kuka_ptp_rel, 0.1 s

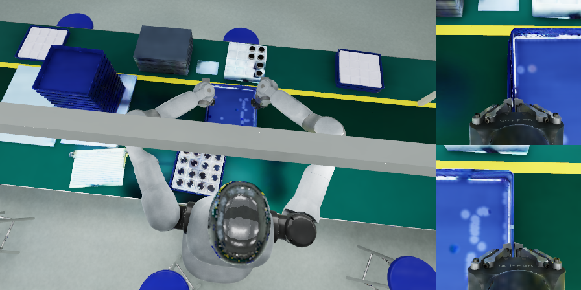R joints -151 -71 93 64 160 -41 51, 648 -124 143, 21 -1 -98, 1 -100 1, 6. L joints -20 -55 73 -76 -146 36 -56, 643 163 139, 33 0 -94, 1 -100 0, 6. Camera -23 53 1329, 34 2 -94, 10 -99 1

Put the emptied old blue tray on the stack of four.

R: GRIP(0.0)
L: PTP_REL {A1 -0.68, A2 -0.13, A3 1.02, A4 -0.03, A5 -0.38, A6 -0.26, A7 0.43}
L: GRIP(0.0)
